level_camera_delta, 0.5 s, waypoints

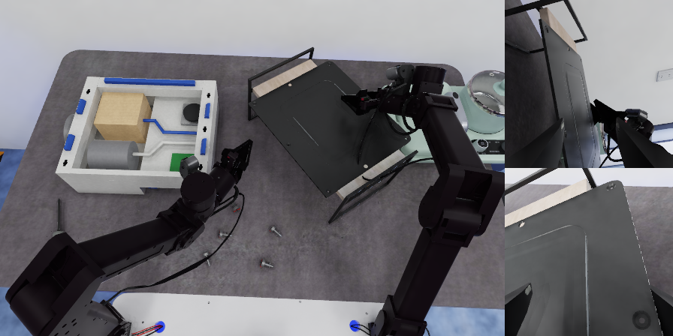R 282 698 570, -65 50 57, 76 43 48, 88. L -4 655 384, 53 7 84, 22 -97 -7, 39. Camera 861, 1 89 45, 100 -1 0

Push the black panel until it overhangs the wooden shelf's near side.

R494494498502500500500 L568561498490507476499
